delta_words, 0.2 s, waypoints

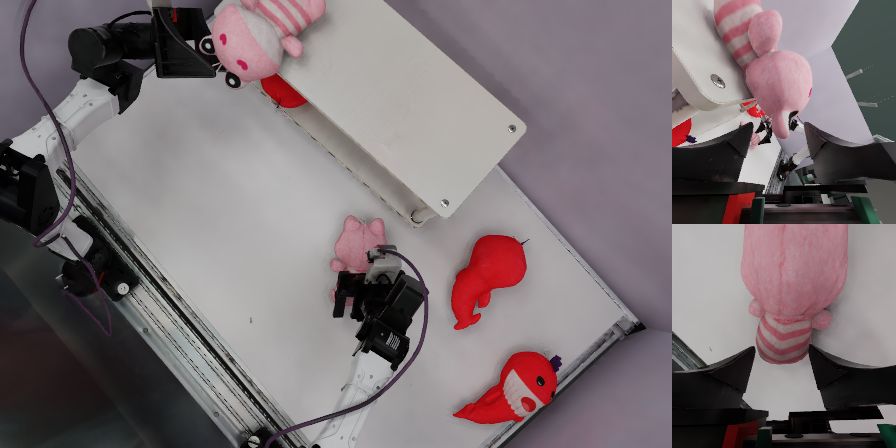R 41 1132 -74, -25 84 47, 96 28 1, 84. L -188 832 305, 97 -21 -9, -23 -89 -40, 83. Camera 1191, 0 100 6, 100 0 0

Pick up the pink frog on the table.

R left 3 down 21 away 7 tipnear 1 cw 1 tipleft 1 close 1 L left 11 down 10 near 12 tipaway 0 open 1
